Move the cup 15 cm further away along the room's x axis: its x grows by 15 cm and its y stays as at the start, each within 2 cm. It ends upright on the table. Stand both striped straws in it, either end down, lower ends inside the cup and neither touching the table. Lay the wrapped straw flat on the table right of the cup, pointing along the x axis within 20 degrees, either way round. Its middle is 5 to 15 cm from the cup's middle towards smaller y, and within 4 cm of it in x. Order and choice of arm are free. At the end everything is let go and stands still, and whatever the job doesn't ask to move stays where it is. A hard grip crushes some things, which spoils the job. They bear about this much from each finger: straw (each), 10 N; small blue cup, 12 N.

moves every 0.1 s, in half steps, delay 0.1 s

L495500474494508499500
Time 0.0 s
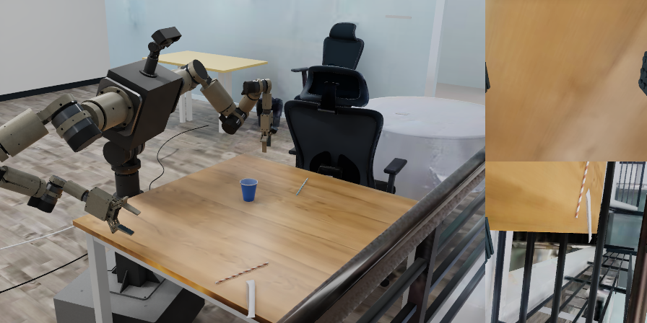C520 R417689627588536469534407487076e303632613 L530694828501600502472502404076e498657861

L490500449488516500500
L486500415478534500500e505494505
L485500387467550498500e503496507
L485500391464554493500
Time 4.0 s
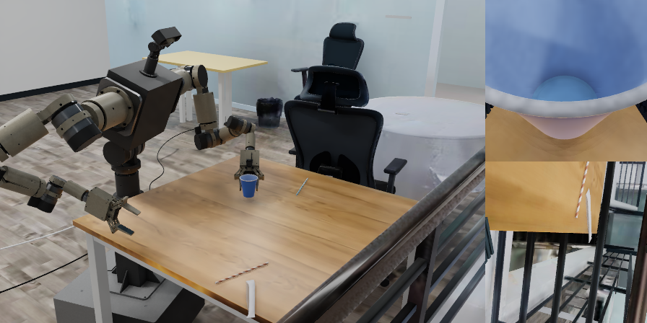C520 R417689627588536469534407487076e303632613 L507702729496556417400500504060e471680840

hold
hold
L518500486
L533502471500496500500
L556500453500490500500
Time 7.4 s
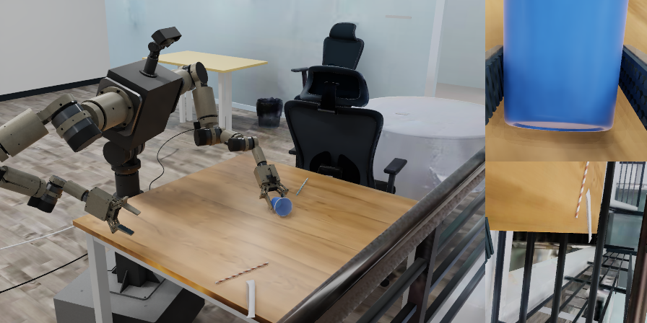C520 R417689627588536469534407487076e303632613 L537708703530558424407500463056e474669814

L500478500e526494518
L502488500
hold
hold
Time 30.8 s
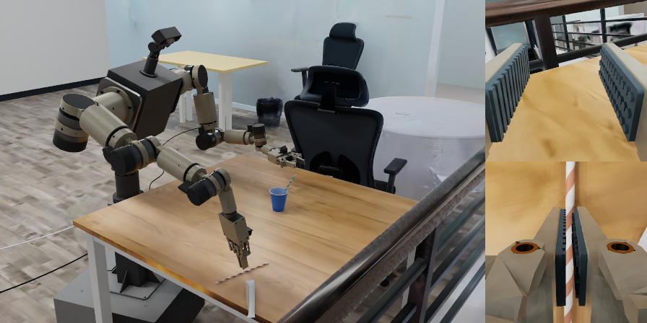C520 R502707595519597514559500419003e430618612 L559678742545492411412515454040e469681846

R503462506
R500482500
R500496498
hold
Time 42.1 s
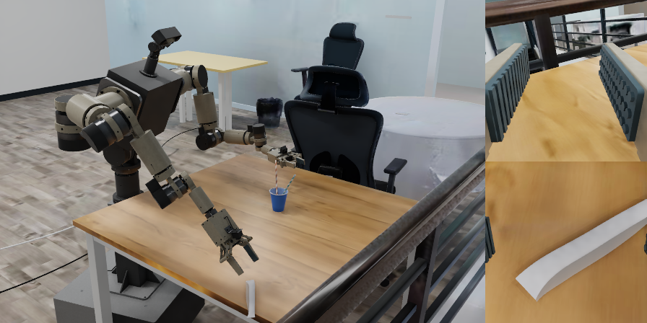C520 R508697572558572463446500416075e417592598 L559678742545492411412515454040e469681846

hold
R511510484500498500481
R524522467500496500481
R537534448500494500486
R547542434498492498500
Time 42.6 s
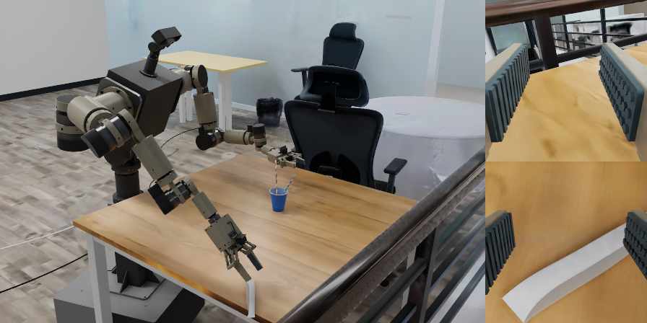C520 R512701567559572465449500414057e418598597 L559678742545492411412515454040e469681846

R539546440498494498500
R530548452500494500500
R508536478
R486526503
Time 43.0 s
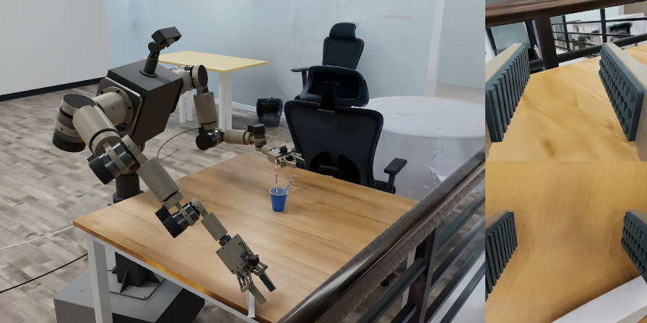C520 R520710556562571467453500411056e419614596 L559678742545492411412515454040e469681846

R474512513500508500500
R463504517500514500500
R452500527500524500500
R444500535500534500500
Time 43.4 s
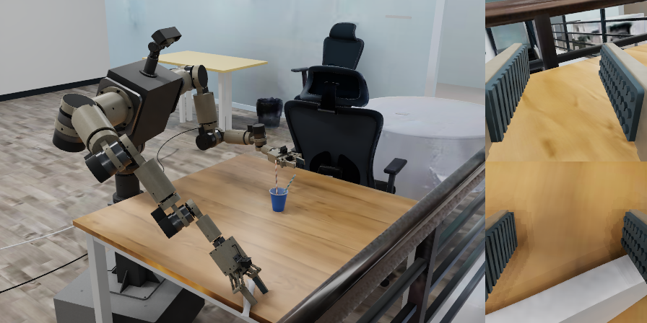C520 R513712559559571462445500416056e419612596 L559678742545492411412515454040e469681846

R447498543500534502500
R450498548500534500500
R455500551500534500500
R459502553502534500500
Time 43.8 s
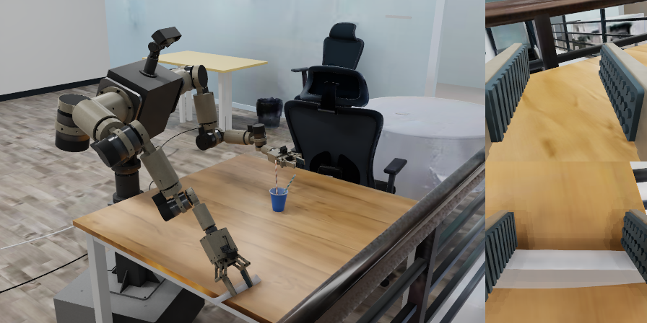C520 R500712569543571445422500438056e425605604 L559678742545492411412515454040e469681846

R470500546500526500500
R477500541500522500500
R488480525502510502500
R500460510
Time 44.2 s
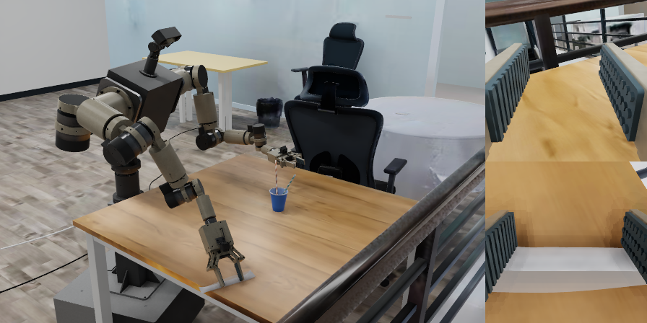C520 R494711577534572439413500451056e429603609 L559678742545492411412515454040e469681846

R505462503506476509500
R508474509510454519500
R507478505510448519500
R509482506509440517500
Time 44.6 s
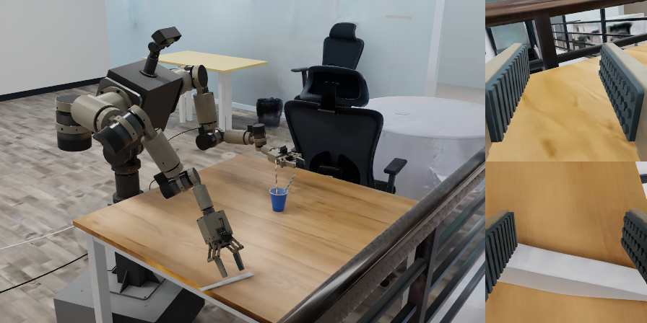C520 R496705580540579453428495431056e423594604 L559678742545492411412515454040e469681846

R507484507508438513500
R507486507508438511500
R509486506507436507500
R509486506507436503500
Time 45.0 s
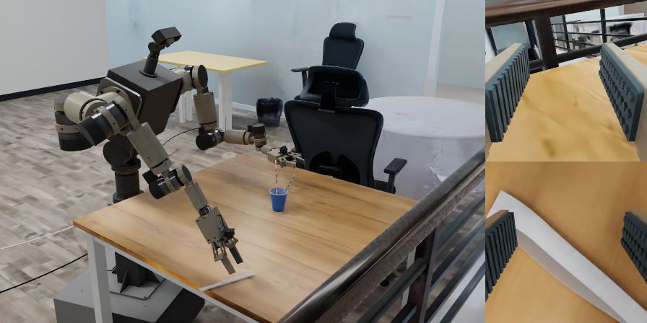C520 R498702583549586483472496404056e415587598 L559678742545492411412515454040e469681846

R509488506504436497500
R510488508503436493500
R508490509505442493500e502536489
R510490508504448489500e511546494
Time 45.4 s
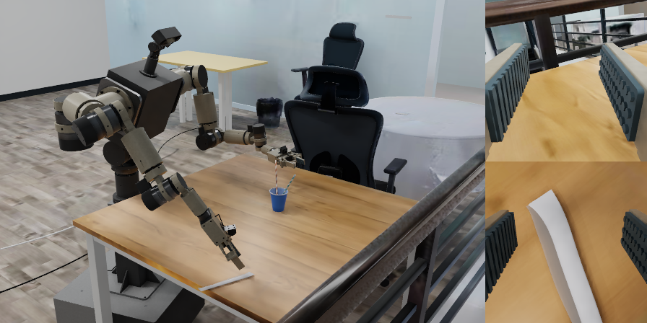C520 R500699586552584513523500403056e413590596 L559678742545492411412515454040e469681846

R507492507502462491500
R505492503501476494500
R502496502499488496500
hold
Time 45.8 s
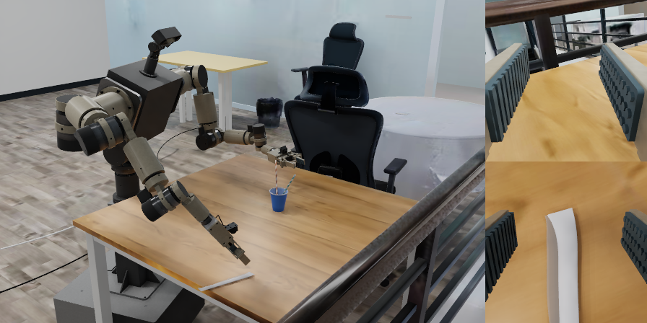C520 R502697588552581528547500412056e415597595 L559678742545492411412515454040e469681846

hold
hold
R489516494497500505486
R475532486494500511486
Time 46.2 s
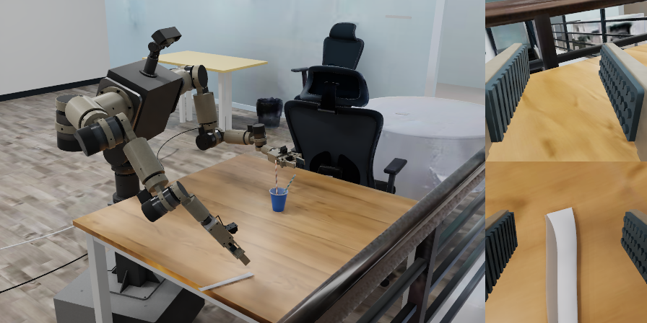C520 R501697587551581528548500412054e415598595 L559678742545492411412515454040e469681846

R466546482491500518490
R461558479488500523500
R475550488494500513500
R491538498
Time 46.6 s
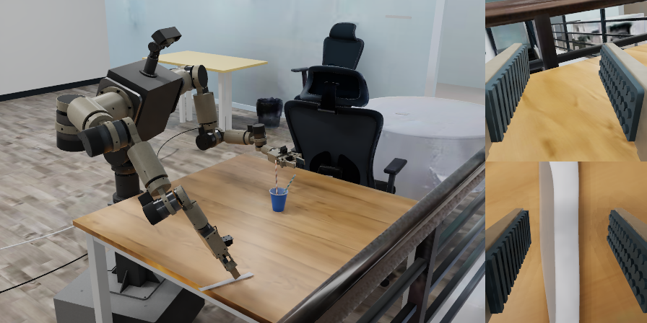C520 R494708584540589522548500412043e418601597 L559678742545492411412515454040e469681846

R496522499
R500508498
R500504500498500500472
R500502500498500500472
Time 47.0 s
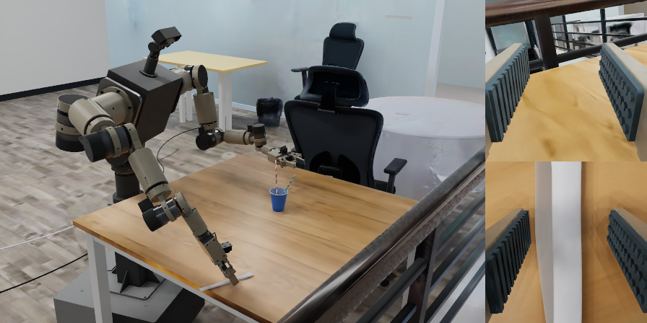C520 R494712583540589522548500412038e418605597 L559678742545492411412515454040e469681846

R500498500500500500482
hold
hold
hold
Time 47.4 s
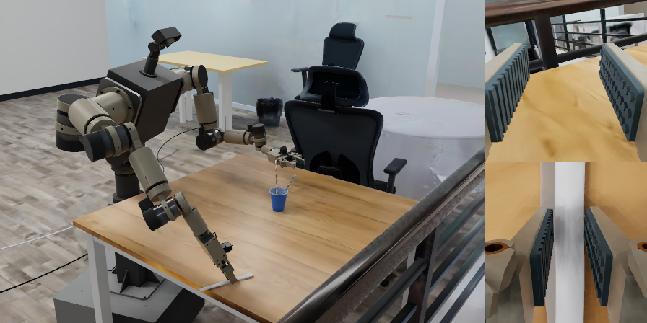C520 R494712583540589521548500412017e418604597 L559678742545492411412515454040e469681846

hold
R500492500
R500484500
R502470500
R502460500
R502464500
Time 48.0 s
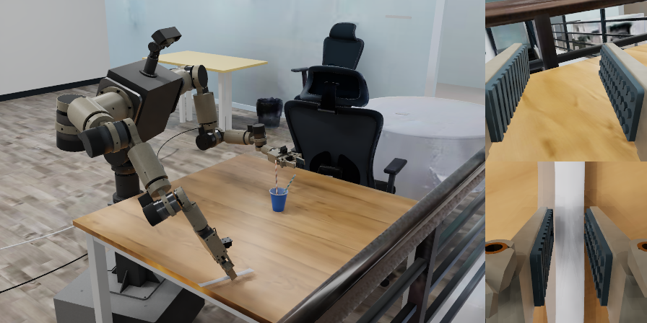C520 R494707583540589521548500412017e418601597 L559678742545492411412515454040e469681846

R500468500
R500482500
R502496500
hold
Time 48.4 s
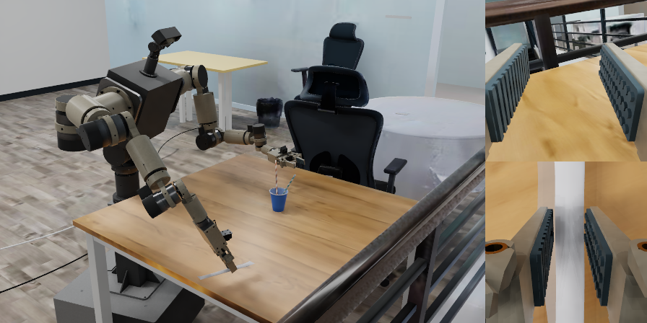C520 R494702583540589521548500412017e417596597 L559678742545492411412515454040e469681846

hold
R507492515506508499500
R514484530509516496500
R533486559513528495500
R549492586520538496500
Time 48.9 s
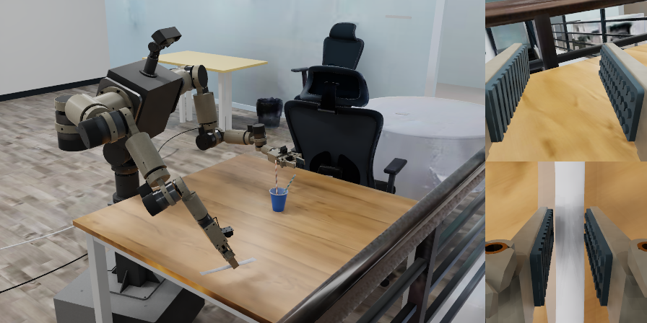C520 R496700589543587522538504408017e417593598 L559678742545492411412515454040e469681846

R550498603520540498500
R551504610518542501500
R548504615514540501500
R542502616513538502500
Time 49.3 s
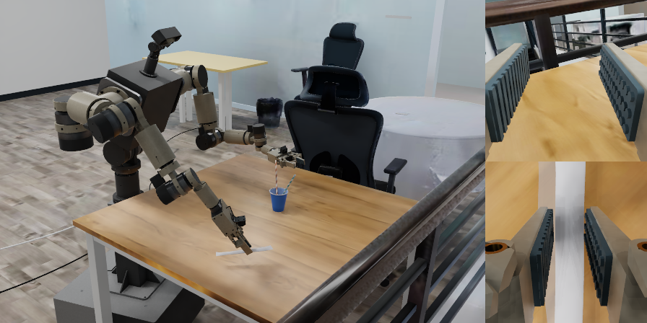C520 R508701610551584518506517402017e421588605 L559678742545492411412515454040e469681846

R539500619511536504500
R537500619509534506500
R533496620505532505500
R527494621503532504500
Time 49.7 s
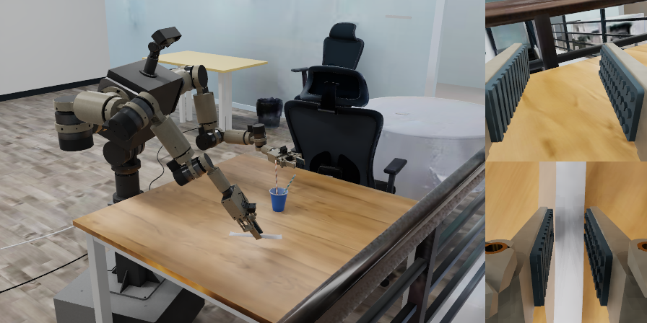C520 R516701635552585508477523406017e430587618 L559678742545492411412515454040e469681846

R523492622501532506500
R521492620499530506500e536496636
R515490623497526505500e527512623
R511492624495526505500
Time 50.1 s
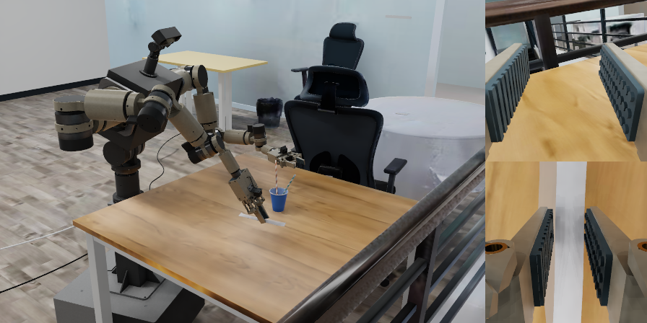C520 R521699661549587495452521415017e439588643 L559678742545492411412515454040e469681846

R507502615497524505500
R501510602496522503500
R497534562498512502500
R497554529e505560515
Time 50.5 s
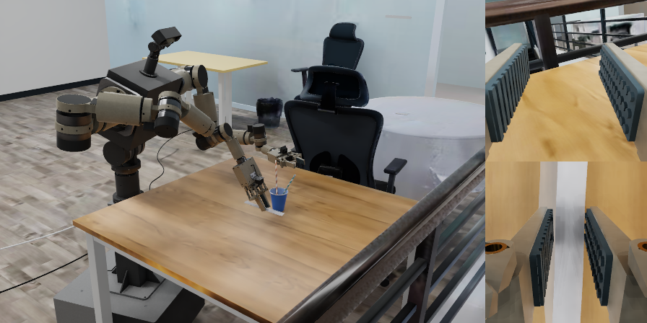C520 R523700682544588483437517424017e441598664 L559678742545492411412515454040e469681846

R500548508e506552499
R497544505
R498524500
R500504500
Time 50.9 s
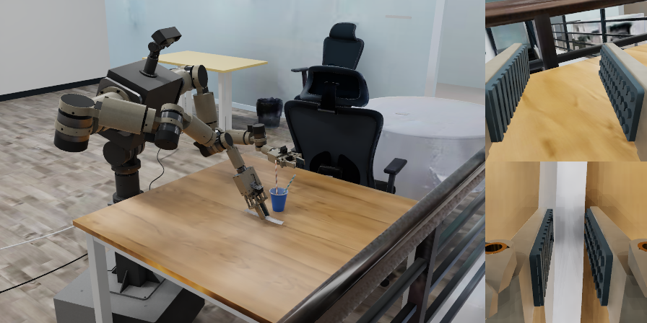C520 R523710685544588483437517424017e442607666 L559678742545492411412515454040e469681846

hold
hold
hold
R500500500500500500523
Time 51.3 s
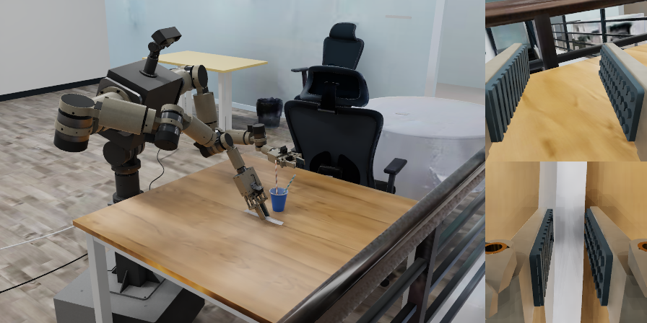C520 R523710685544588483437517424017e442608666 L559678742545492411412515454040e469681846

R500500500500500500523
R496482501500500500515
R493462503
R494438499504500501500
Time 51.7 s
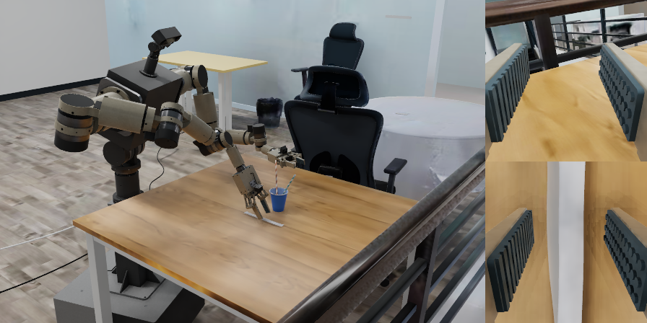C520 R522707685544588483437517424039e442605664 L559678742545492411412515454040e469681846

R491422498508500500500e499438449
R502436469525498503500e499452396
R512458443540496509500
R512470447528498507500
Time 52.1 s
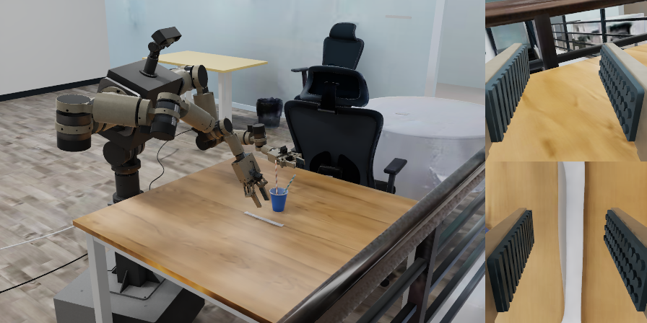C520 R521693679540592501438528427039e442594649 L559678742545492411412515454040e469681846

R509480464515500503500
R505490483506500501500
R501498496
hold
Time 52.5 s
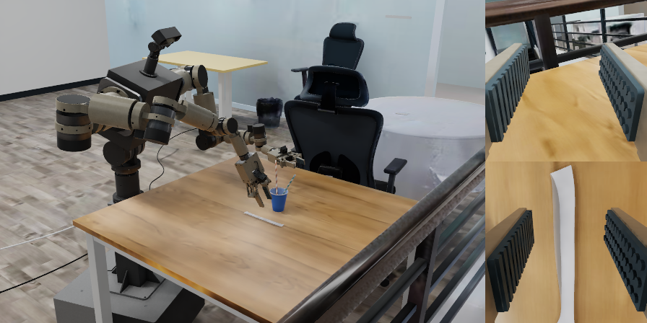C520 R523690675539592507438532429039e441594638 L559678742545492411412515454040e469681846

hold
hold
hold
hold
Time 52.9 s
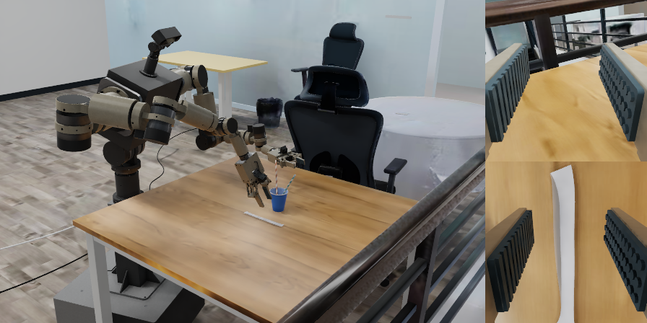C520 R523690675539592507438532429039e441594638 L559678742545492411412515454040e469681846

hold
hold
hold
hold
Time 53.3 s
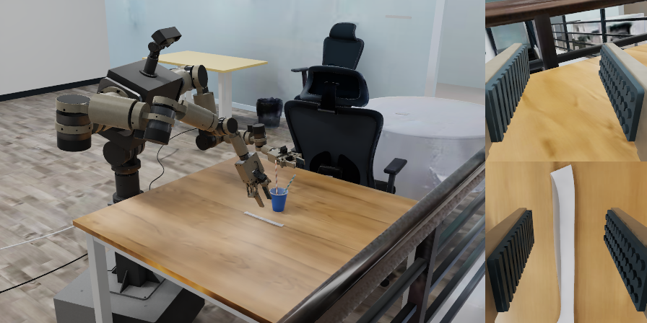C520 R523690675539592507438532429039e441594638 L559678742545492411412515454040e469681846

hold
hold
hold
hold
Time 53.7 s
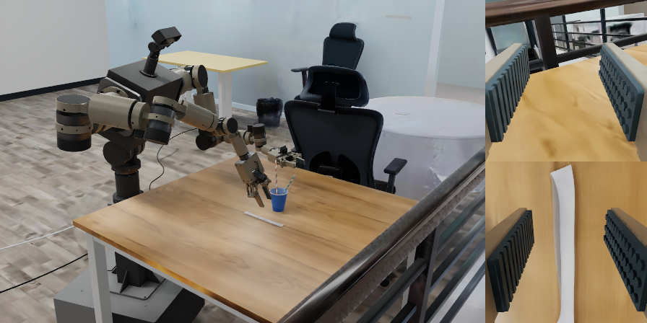C520 R523690675539592507438532429039e441594638 L559678742545492411412515454040e469681846

done
